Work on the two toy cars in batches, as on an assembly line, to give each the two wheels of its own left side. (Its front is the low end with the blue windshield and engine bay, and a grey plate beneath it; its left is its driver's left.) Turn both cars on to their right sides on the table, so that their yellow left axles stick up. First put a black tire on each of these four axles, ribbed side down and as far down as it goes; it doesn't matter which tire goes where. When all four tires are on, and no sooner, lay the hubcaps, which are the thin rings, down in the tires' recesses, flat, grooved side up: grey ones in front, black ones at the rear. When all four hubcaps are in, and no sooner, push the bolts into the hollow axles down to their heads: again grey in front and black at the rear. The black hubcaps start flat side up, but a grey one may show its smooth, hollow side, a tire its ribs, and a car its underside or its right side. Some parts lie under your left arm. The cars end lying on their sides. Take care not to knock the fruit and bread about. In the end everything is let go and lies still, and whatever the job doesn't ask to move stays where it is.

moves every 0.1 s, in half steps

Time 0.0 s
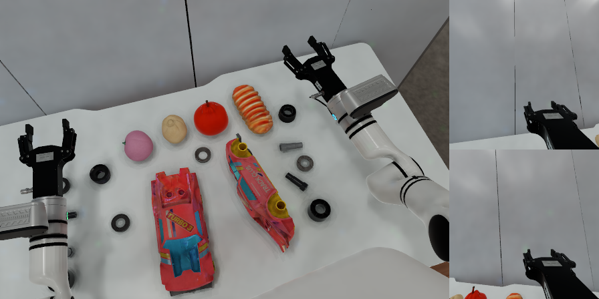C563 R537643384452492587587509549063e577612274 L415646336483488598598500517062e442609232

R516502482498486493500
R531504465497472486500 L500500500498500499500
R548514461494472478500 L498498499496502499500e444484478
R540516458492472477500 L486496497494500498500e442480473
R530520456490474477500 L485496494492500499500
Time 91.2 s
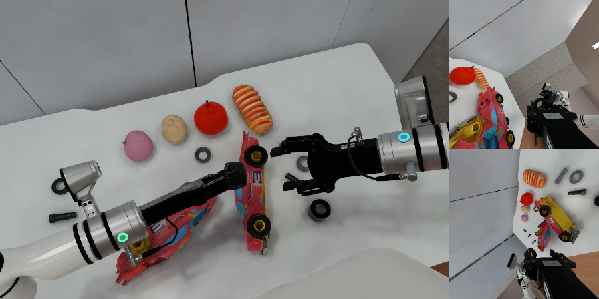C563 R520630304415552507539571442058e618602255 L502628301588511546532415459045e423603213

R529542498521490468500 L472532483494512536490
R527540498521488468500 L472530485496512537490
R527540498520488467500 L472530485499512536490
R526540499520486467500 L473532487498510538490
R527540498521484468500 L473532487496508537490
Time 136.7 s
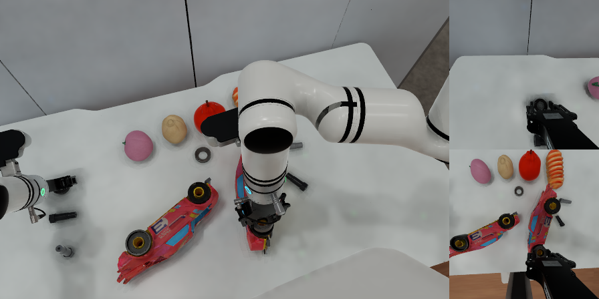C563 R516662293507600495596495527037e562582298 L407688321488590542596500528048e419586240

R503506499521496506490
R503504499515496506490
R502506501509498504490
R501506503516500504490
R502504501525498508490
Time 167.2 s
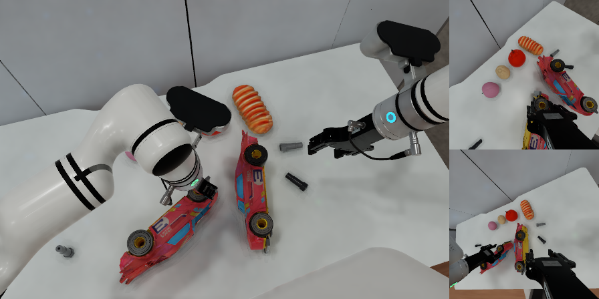C563 R542640317466593515594534503049e618570284 L486664310507598520588504452046e440582260

L500500500
hold
hold
hold
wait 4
R501514509505486493484 L494480498498488499500
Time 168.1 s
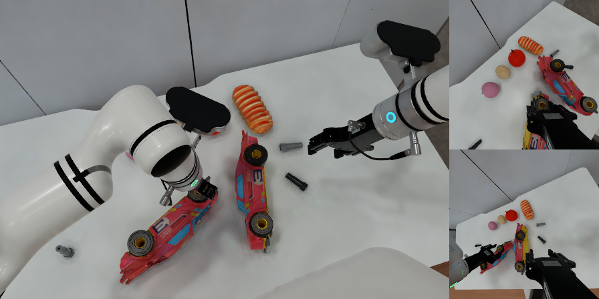C563 R542641318466593515594533506046e618570284 L486663309507598520589503454047e439582260

R500526517509472488484 L487462495498478499500
R496528520511468489490 L483462495498472499500
R496528520511468489500 L481474493496466499500
R498530521509470488500 L482480491496466499500
R498530523509470488500 L482482491498466499500
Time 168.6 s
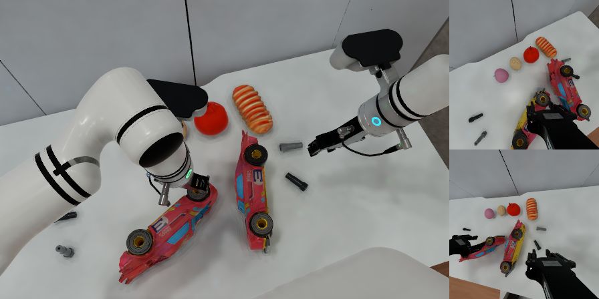C563 R543648323472595514591521536034e613572288 L481656307502598519598501483047e438580261

R496528522509468488500 L480482492498466499500
R496528520509468488500 L480484492498466499500
R496528520508468490500 L478484491498464499500
R496528520508468490500 L478486491498466499500
R498528521509470488500 L476486490500466500500
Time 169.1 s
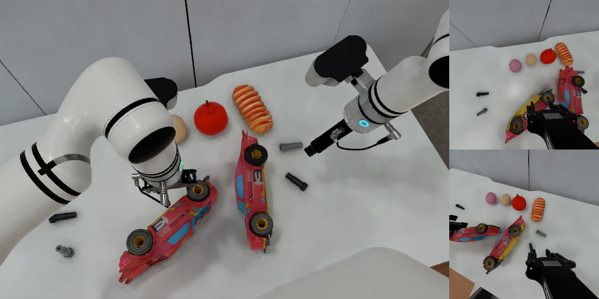C563 R543656328478597514577508563034e608574291 L476652305497598517599500516047e437579260

R496530520507468488500 L476486490500464500500
R496530520506466490500 L485492494500480500500
R496528522506468490500 L496498499
R498528521507468488500
R496528520506468490500
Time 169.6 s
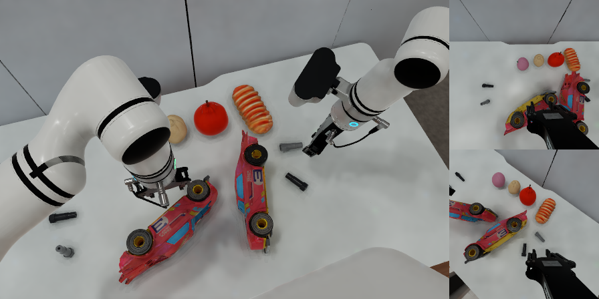C563 R543663333484598514553496584034e601576294 L473651304495598517596500528047e436579260

R496530520504468489500
R498530521504468489500
R495528519504468489500
R496528520503468488500
R495528519503466488500
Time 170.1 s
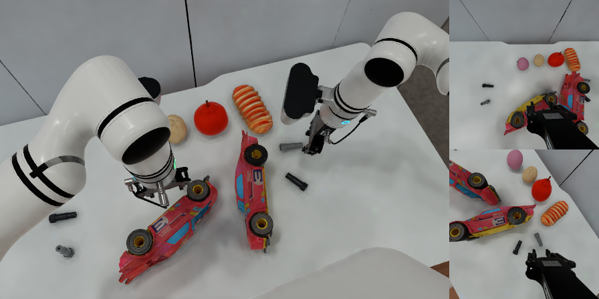C563 R544671339491599514524489596034e594577297 L473651304495598517596500528047e436579260

R495530519503468488500
R494518510502482494500
R494516509501484496500
R499518513501478492500
R498518510501482492500
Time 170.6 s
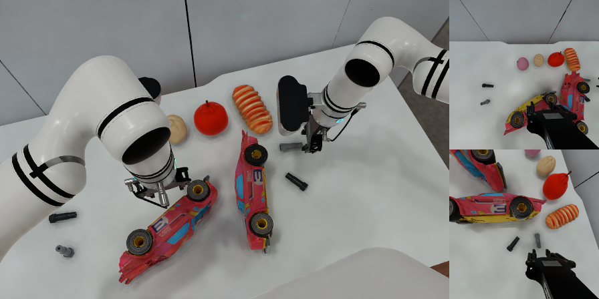C563 R544676342495599514502486599034e588579298 L473651304495598517596500528047e436579260

R493510506501490498500
R496510505501490498500
R500510506500488496500
R498512506500486494500
R497512507500486496500
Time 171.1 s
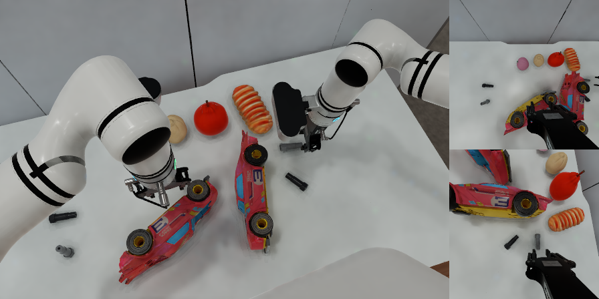C563 R543679344497599514490486599034e584580298 L473651304495598517596500528047e436579260

R497512507500486496500
R496506505501494498500
R494502500
hold
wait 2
R494516500
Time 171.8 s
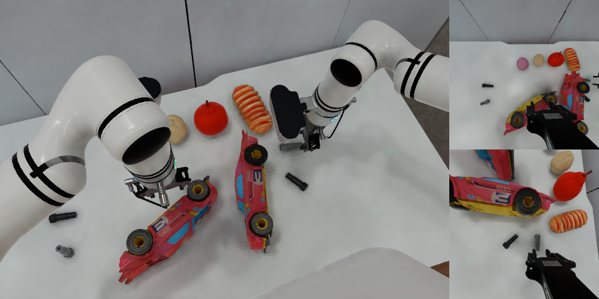C563 R543681345497599514486486598034e582581298 L473651304495598517596500528047e436579260

R488528502500496500500
R488528502
R488522502500498500500
R491516501
R496514500
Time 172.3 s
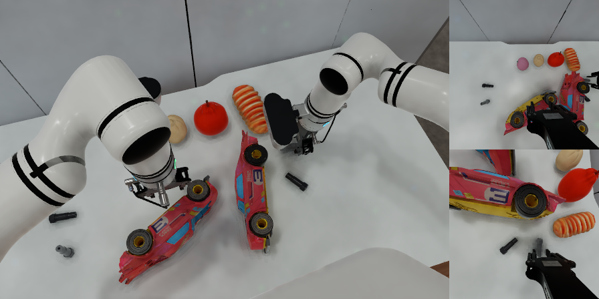C563 R541686345497599514484486598034e577584298 L473651304495598517596500528047e436579260

R499514502
R499516502
R497516501
R496512499
R496506499
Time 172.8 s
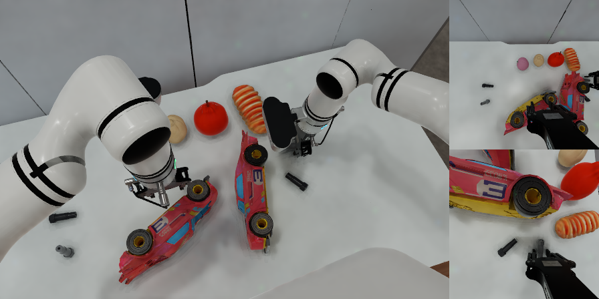C563 R541689346498599514484486598034e575586297 L473651304495598517596500528047e436579260

hold
hold
hold
R498502499500498500466 L509486506495502485485
R498502499500498500466 L518470509492502471485
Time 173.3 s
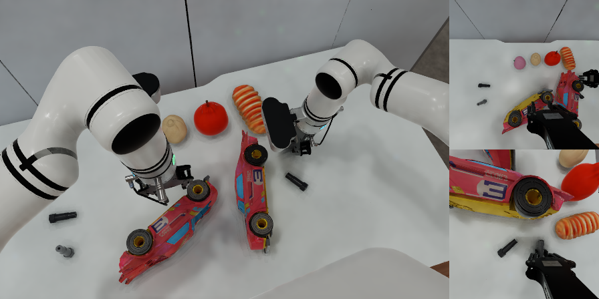C563 R540690346497599514483486597017e575586297 L476649305503599515596493526039e435579260

R501502498500500500480 L512466513491498468490
R502500501500500500487 L513468510488498470500
R502500501500500500487 L517468511489498468500
R502500501500500500487 L519466512489500468500
R500470500498502506490 L513472510489500472500
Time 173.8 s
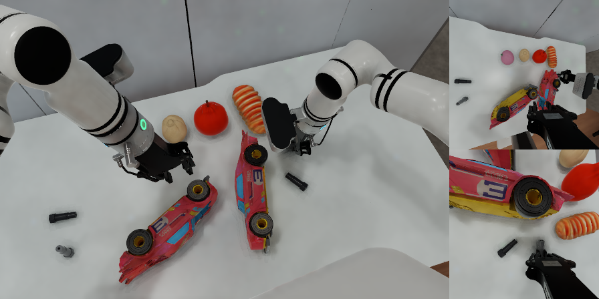C563 R540689345497599514483486598014e576585297 L481640307532595505591468528033e432576259

R500440500496504511490 L512474509492500477500
R504424506497504514490 L512476507493500480500
R507452505498502510490 L509484506496500488500
R505452504497504512490 L509486506496500488500
R501438498494504515490 L512480507494500483500
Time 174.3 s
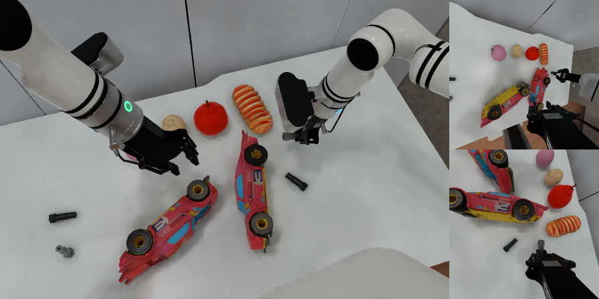C563 R540674345485598510488488599014e586579298 L484635309546589499585456530033e433574261

R502424505495504517490 L514478508491500479500
R505452504497504512490 L509484504494500487500
R502454501497504512490 L516486504495500490500
R493440491493504517490 L521484506495502485500
R491426494495506519490 L528484507494502483500
